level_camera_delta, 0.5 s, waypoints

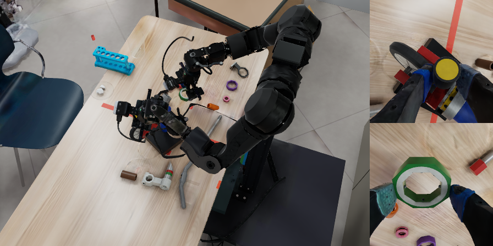R 9 1163 915, -11 99 9, -42 -12 90, 52. L -150 1067 736, -35 83 44, 18 -40 90, 22. Camera 1240, 0 83 56, 100 0 0

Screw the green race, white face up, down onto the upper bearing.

R496451478521439520459 L500500500500500500478
